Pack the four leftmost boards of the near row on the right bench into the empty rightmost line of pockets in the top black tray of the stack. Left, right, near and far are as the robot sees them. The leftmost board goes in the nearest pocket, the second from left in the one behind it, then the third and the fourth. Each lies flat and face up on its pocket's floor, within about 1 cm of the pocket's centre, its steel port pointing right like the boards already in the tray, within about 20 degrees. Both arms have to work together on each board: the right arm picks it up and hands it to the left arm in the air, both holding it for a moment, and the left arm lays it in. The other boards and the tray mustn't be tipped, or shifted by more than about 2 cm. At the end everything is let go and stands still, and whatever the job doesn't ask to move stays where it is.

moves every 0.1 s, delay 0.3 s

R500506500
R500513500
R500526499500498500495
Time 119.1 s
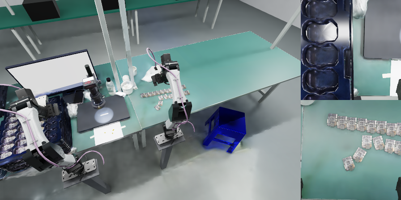C551 R519678435481587545592500538090 L356682369485590542593499537090

R501533499502497500495
R500536500504495501484
R499535503505493502487
R497533506507491503477
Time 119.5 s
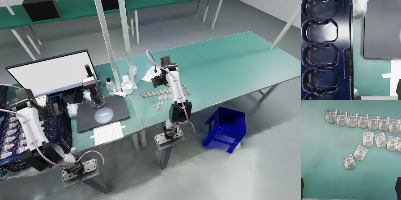C551 R519685434481588543592501539087 L356682369485590542593499537090

R496533507507489503484
R495534506507488503476
R495533506508487503484
R494533506508487504480
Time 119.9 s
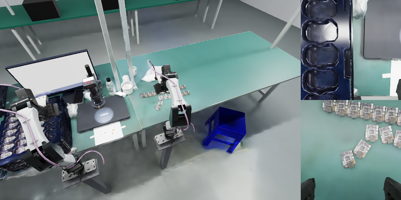C551 R520700433480589541590501543062 L356682369485590542593499537090

R494533506508487504488
R494532506508486504491
R494533506508486504500
R494533506508487504500
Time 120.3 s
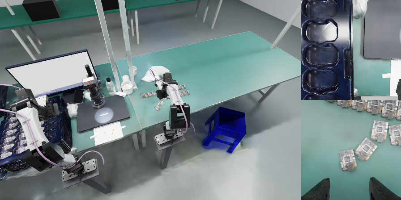C551 R521715432475588540586501551034 L356682369485590542593499537090

R494536506507487504500
R494534506506489503500
R494528506506490503500
R494522506506491503500
